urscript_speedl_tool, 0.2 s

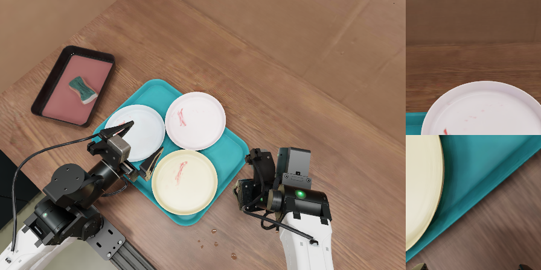R 100 659 107, -35 90 26, 93 32 16, 42. L -136 579 214, 64 10 76, 76 4 -65, 94. Camera 761, 0 93 36, 100 0 0

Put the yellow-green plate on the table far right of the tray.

speedl(in_tool([0.022, -0.007, 0.025, 0.09, -0.12, -0.03]), a=5) # right
rq_move(141) # right
speedl(in_tool([0.000, 0.000, 0.000, 0.00, 0.00, 0.00]), a=5) # left
rq_move(0) # left
